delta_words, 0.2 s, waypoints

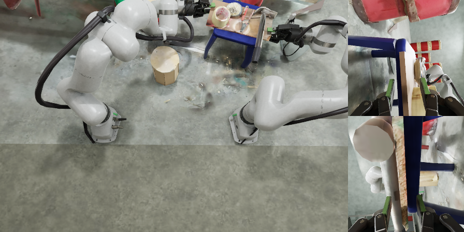R 517 986 691, -99 0 11, -1 100 -1, 46. L 217 982 843, 97 16 16, 18 -98 -7, 47. Camera 1231, 1 98 22, 100 -1 0

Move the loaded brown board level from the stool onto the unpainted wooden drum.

R left 4 up 1 away 4 cw 3 close 41 L right 3 down 1 away 4 tipnear 1 ccw 1 tipleft 1 close 41
